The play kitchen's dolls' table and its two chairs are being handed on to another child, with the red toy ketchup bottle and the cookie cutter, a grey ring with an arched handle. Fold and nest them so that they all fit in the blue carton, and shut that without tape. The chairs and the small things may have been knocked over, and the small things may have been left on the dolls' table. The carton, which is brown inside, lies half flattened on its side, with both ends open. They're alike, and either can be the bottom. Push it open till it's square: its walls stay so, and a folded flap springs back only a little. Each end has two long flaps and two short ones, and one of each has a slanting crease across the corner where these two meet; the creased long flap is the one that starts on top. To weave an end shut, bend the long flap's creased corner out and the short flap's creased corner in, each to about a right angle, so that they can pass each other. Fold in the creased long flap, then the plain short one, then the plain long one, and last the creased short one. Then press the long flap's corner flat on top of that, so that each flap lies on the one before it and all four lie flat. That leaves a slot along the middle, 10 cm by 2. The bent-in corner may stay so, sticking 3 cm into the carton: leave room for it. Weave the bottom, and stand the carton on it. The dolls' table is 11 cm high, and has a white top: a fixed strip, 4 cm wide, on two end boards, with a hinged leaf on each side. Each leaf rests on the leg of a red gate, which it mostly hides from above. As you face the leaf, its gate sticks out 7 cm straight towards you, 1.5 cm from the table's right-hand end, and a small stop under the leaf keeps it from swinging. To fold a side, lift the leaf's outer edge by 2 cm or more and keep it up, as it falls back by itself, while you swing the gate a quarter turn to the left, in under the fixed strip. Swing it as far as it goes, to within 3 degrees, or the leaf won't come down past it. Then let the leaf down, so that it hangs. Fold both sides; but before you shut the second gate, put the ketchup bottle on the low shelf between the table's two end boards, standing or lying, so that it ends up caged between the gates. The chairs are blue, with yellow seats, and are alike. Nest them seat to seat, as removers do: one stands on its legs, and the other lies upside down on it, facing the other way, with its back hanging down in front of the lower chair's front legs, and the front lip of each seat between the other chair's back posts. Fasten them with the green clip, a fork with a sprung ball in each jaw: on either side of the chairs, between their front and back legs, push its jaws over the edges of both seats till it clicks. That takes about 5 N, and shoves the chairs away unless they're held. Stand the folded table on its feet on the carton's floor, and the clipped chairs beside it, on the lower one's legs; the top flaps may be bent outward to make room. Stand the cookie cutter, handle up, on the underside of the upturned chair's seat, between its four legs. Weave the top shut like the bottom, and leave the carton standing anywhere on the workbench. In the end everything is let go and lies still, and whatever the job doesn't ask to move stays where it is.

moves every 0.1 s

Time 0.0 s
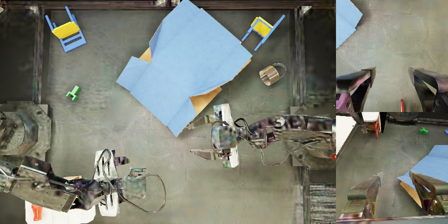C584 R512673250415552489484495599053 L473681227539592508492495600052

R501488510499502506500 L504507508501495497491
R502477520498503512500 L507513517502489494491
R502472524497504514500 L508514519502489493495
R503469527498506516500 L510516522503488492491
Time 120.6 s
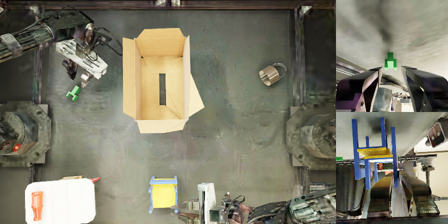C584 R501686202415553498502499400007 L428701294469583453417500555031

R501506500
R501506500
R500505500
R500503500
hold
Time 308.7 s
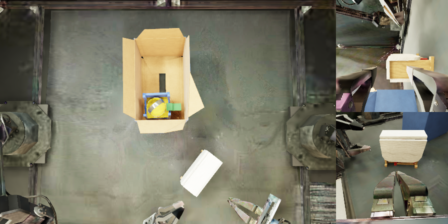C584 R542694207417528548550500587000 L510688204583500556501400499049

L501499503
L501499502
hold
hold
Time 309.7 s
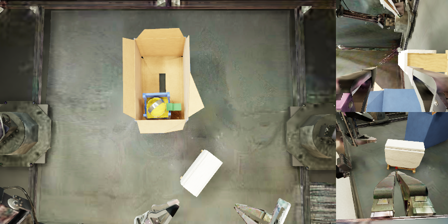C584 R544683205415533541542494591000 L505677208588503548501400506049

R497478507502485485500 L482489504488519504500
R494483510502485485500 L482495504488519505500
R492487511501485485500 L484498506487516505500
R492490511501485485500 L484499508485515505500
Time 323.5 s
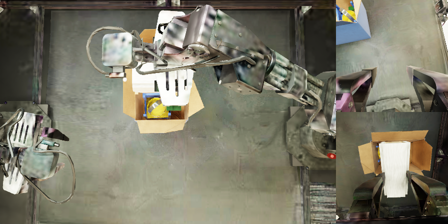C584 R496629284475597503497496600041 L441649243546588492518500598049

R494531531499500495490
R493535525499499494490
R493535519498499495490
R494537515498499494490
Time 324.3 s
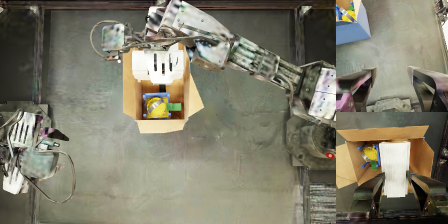C584 R492652296484599501498498600041 L441649243546588492518500598049

R501533500
R501536499
R501531499499499498490
R502533498
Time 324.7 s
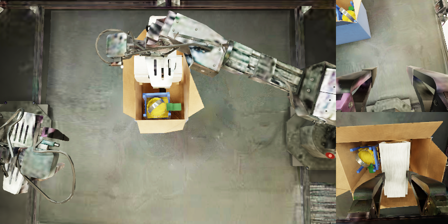C584 R492662296485599501498498600041 L441649243546588492518500598049

R502538498499498498490
R502533498
R502529498
R502530497499499498490
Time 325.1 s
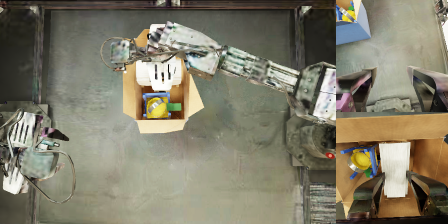C584 R492672296485599501497498600041 L441649243546588492518500598049

R502529497
R502526497498499498490
R502524497498499497490
R503523497499499497490
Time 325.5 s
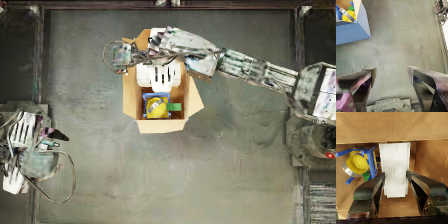C584 R492677296484599501498499600041 L441649243546588492518500598049

R503524498499499497490
R503521498499499497490
R503520497499499497490
R503521497498499497490
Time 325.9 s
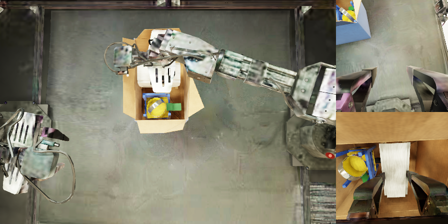C584 R492679296484599501498498600041 L441649243546588492518500598049

R503522497498499497490
R504523497498499496490
R504519497499499496490
R504516497499498497490
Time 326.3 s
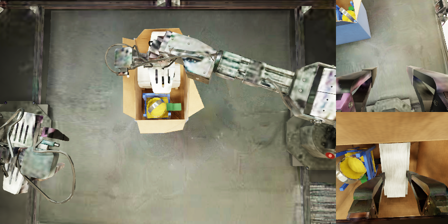C584 R492682296485599501498499600041 L441649243546588492518500598049

R504515497499498497490
R503514497499499497490
R503513497498499497490
R503512497499499497490
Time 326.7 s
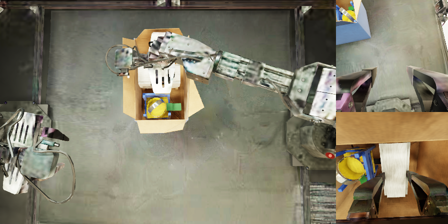C584 R492683296485599501497499600041 L441649243546588492518500598049

R503510497499499497490
R502506497
R501503498
R500502498
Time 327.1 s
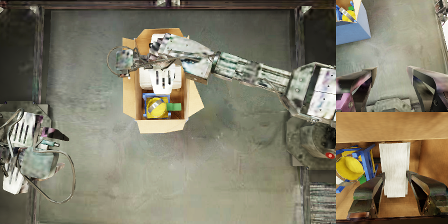C584 R493685296487599500497499600041 L441649243546588492518500598049

R500501498
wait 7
R500501500500500500514
R500500500500500500510
R500501499500500500508
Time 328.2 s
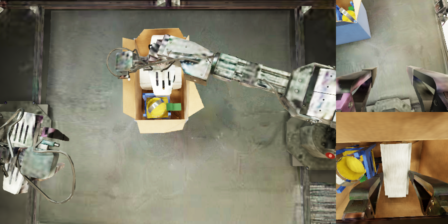C584 R493685295487599500496499600050 L441649243546588492518500598049

hold
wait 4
R504481502
R506461501
R507444503
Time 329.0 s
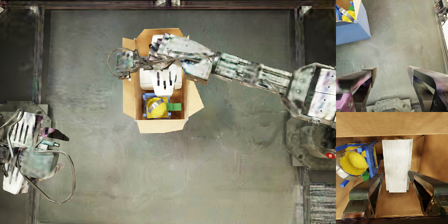C584 R494681295490600499496501600050 L441649243546588492518500598049

R505432505501501503500
R507432503499503505500
R509433501498506506500
R512442499494512508500
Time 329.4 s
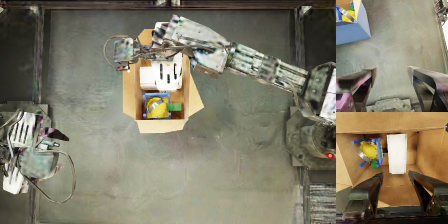C584 R497662293488599496499504600050 L441649243546588492518500598049

R514451495491516509500
R515461493490518510500
R517470490489518510500
R517478489488518510500
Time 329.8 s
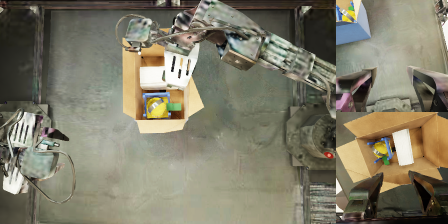C584 R502651289477596487519518597050 L441649243546588492518500598049

R518482488488517510500
R519486487488518509490
R520489486488518509490
R519494485488518509488
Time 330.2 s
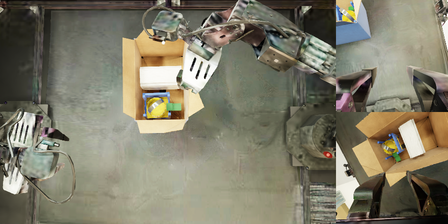C584 R509648283464591478536535587039 L441649243546588492518500598049

R519497486488518510493
R518502487488518509491
R518504488488519509493
R516507489488519509500
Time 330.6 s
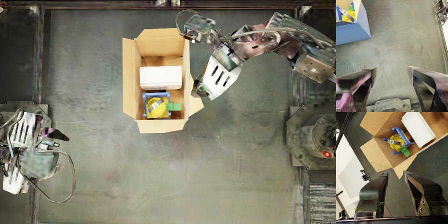C584 R515649277450583475549551571029 L441649243546588492518500598049

R515510490487519509500
R513513492488517508500
R510514494490515507500
R508511496491513506500
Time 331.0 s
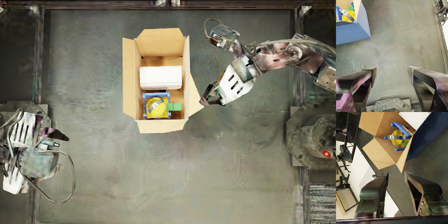C584 R520653273438574474555564553028 L441649243546588492518500598049

R506510498493511504500
R504509500494509503500
R503508501495507503500
R503508501496506502500
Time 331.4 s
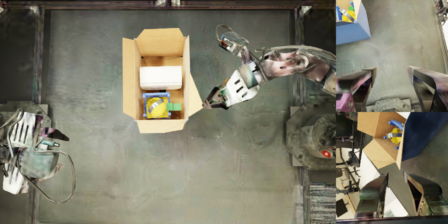C584 R522656271433570475557570543028 L441649243546588492518500598049

R503508502496506502500
R503508501496506502500
R502506502497505502500
R501504504499503501500
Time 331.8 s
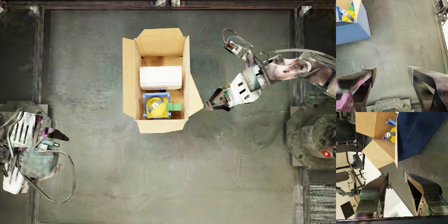C584 R523658270430567476558573536028 L441649243546588492518500598049

R500502504
R500502504
R499501504
R499501504
R499502503
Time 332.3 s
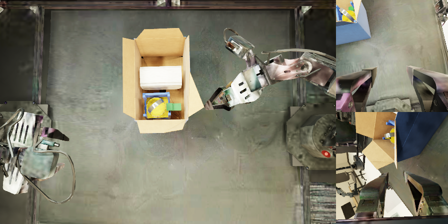C584 R523658271429567477558573536028 L441649243546588492518500598049

R499502503
R499501502
hold
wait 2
R491506499
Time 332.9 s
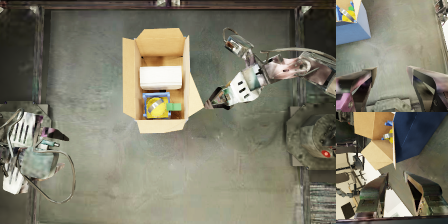C584 R523659272430567477558573536028 L441649243546588492518500598049

R482513498
R476517496
R476516493
R482509494
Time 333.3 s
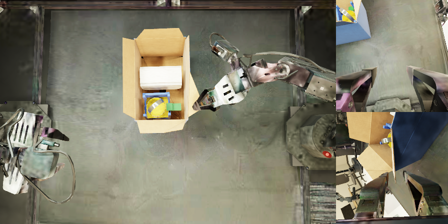C584 R516665271430567477559573535028 L441649243546588492518500598049

R491502496
R496498498
R497498498
R498497498
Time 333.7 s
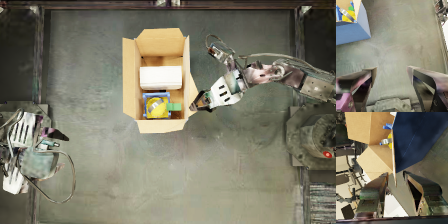C584 R515666271430567477559573535028 L441649243546588492518500598049

R498497498501499500477
R498497497500499500477
R498498497500499500489
R500499497
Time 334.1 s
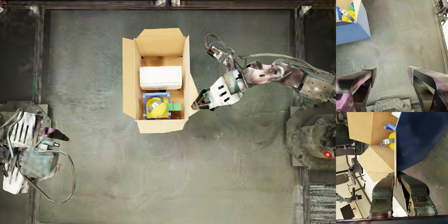C584 R514665271430567478558573536003 L441649243546588492518500598049

R500500498
R500499498
R500500498
hold
R497500499500495493500
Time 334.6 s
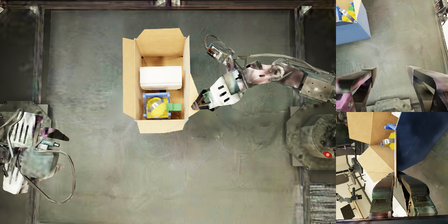C584 R514665271431568477559572536003 L441649243546588492518500598049

R495499499499491486500
R494500500498488482500
R494501502498487481500
R494501502496488481500
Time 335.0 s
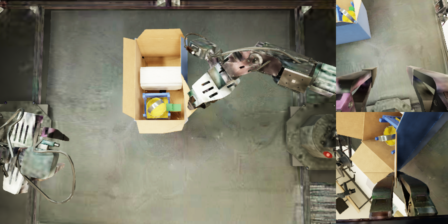C584 R512665270451580466568560542003 L441649243546588492518500598049

R494502502495489480500
R494503502493490480500
R495504502492490480500
R496505502491492481500
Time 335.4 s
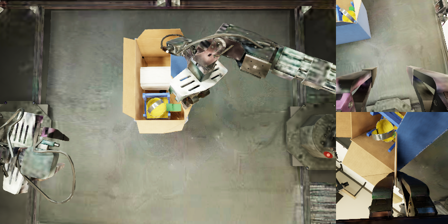C584 R510666271476586454576546546003 L441649243546588492518500598049

R497505503490494481500
R497505503489495480500
R498506503489496480500
R499504503493498488500
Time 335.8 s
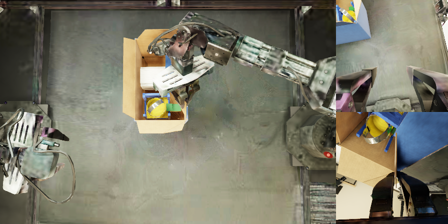C584 R508668271499582443583533546003 L441649243546588492518500598049

R501502502497499495500
R502501502
R501501502
R501501502500501499519
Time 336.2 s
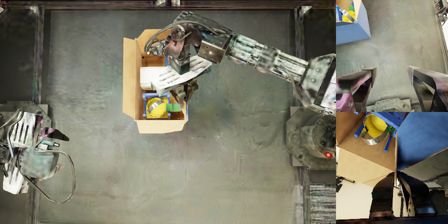C584 R508668271502581442583531546007 L441649243546588492518500598049

R502501502500501499519
R501499501500501500512
R501499501
R501499501
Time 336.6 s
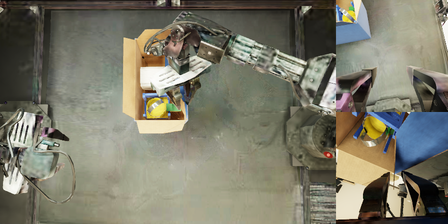C584 R508669271502581442583531546022 L441649243546588492518500598049

R501498501
R502498501
R501498500
R501498501
R501498501
R501498500
R500498500
R500498500
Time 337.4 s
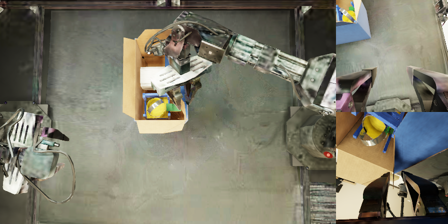C584 R508669271502581441584531546022 L441649243546588492518500598049

hold
hold
R500487509
R500475518
R500472519504497503500
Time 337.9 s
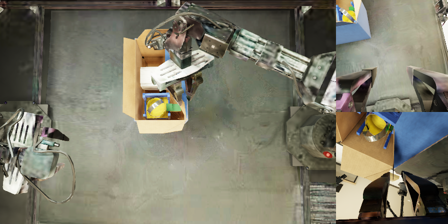C584 R509663274502581442583531546022 L441649243546588492518500598049

R499478515507494505500
R498487504511490508500
R499491496513487510500
R499492490514485511500
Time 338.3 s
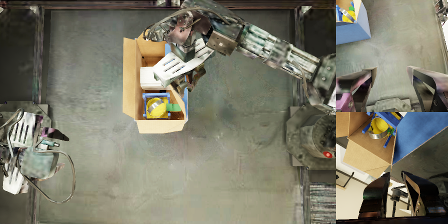C584 R509658277499588452575532558022 L441649243546588492518500598049

R500495487514485511500
R500498488515486510500
R500499489515486511500
R500499489515486511500
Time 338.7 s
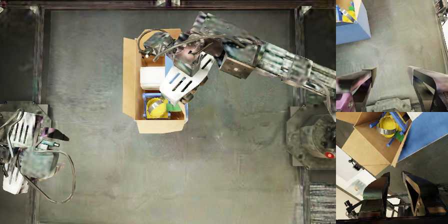C584 R510656273493594467559530575022 L441649243546588492518500598049

R500500489514486510500
R500501489514486510500
R500502489515486510500
R500503488515486510500
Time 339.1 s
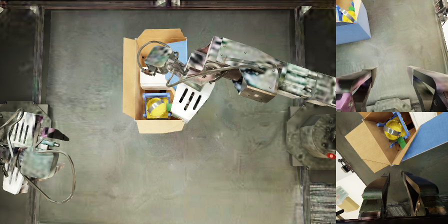C584 R510655270484597482543523587022 L441649243546588492518500598049

R500503488515486510500
R500504488515485510500
R499504488515485510500
R499504489515486511505
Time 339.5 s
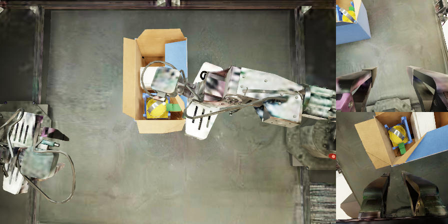C584 R511654266472596495525512596023 L441649243546588492518500598049

R498504488515486511505
R498504489515486510500
R498504488515486510500
R499505488515486510500
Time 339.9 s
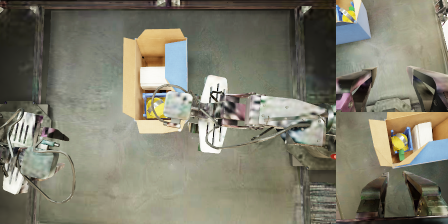C584 R512654263459591506509498600026 L441649243546588492518500598049

R498505488515485510500
R498505488515485509500
R497505488515486509500
R498505488514487509500
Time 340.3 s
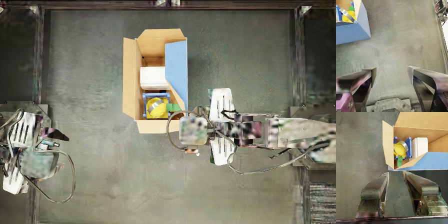C584 R512653259445583513495481598026 L441649243546588492518500598049

R498505489513487508500
R497506491511489506500
R497506491511490506500
R497507490511490506500
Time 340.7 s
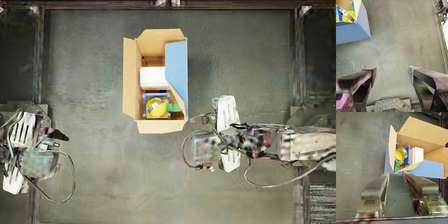C584 R513653257436575516486468593026 L441649243546588492518500598049

R497506490510490506500
R497506492506494503500
R496506495503497501500
R496508497
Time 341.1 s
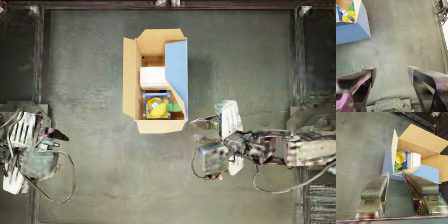C584 R513653256431570517482461590026 L441649243546588492518500598049

R496508497
R496507497
R496507497
R497507496
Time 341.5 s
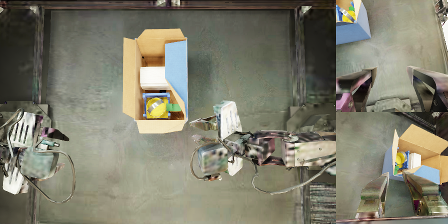C584 R512653255431570517481460590026 L441649243546588492518500598049

R498505498
R498503499
R499502500
hold
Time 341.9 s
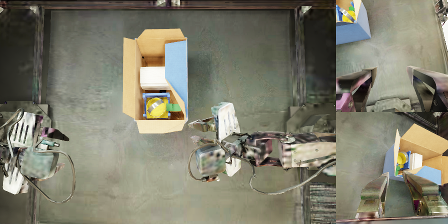C584 R512655255431571516481460590026 L441649243546588492518500598049

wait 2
R492508502
R484516504
R486512504
R487511507499501499500
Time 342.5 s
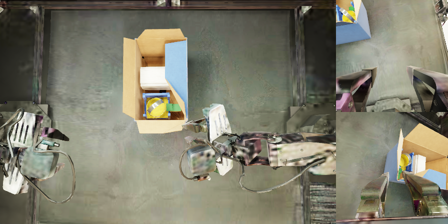C584 R508660254432572516479461590026 L441649243546588492518500598049

R486510507
R484509507
R488503506
R493497504
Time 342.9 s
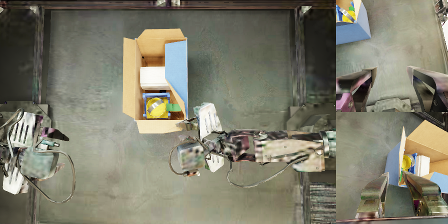C584 R505664256433573515479462590026 L441649243546588492518500598049

R496494504
R497494504
R497494504
R497494504500501502479
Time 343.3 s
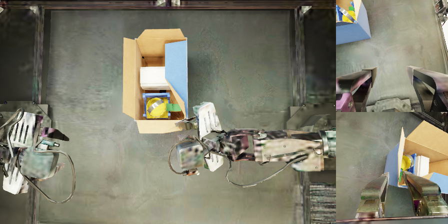C584 R504664256433572516479462590021 L441649243546588492518500598049

R497495502500501502479
R498496501500501501490
R499498499
hold
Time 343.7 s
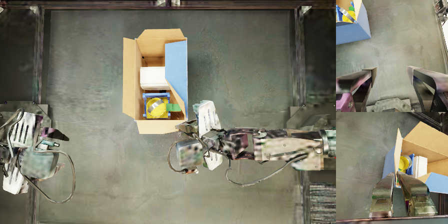C584 R504663257432572516481461590003 L441649243546588492518500598049

R499498499
R500499499
R500499499
R499500498497494495500
